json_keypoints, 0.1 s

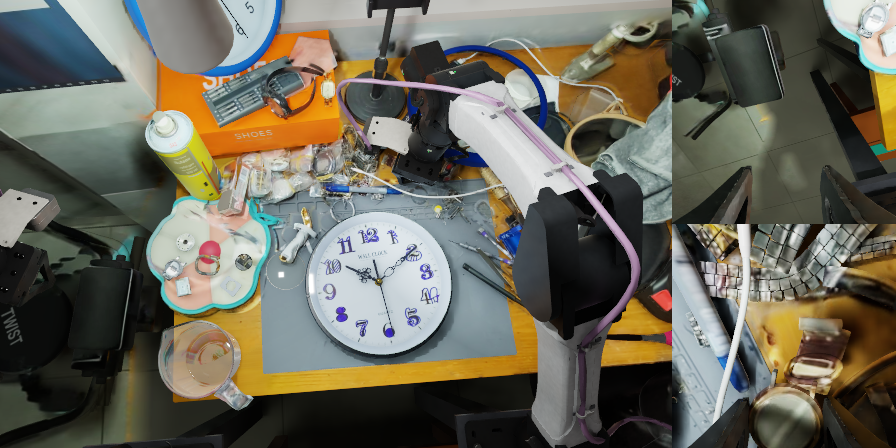R 439 -148 37, -2 15 -99, 93 -37 -7, 36. L 269 376 188, -1 0 -100, -34 -94 0, 35. Camera 146 -1 760, 27 -2 -96, -8 -100 0
{"right": {"points": [440.7, -166.6, 156.0, 412.8, -137.9, 39.4, 465.0, -158.7, 35.4]}, "left": {"points": [270.0, 376.2, 308.1, 259.5, 350.5, 188.2, 278.3, 402.0, 188.1]}}

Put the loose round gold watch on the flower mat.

{"right": {"points": [433.7, -152.2, 208.1, 416.9, -119.2, 91.1, 464.6, -138.2, 90.1]}, "left": {"points": [270.0, 376.1, 308.2, 259.5, 350.4, 188.3, 278.3, 402.0, 188.1]}}
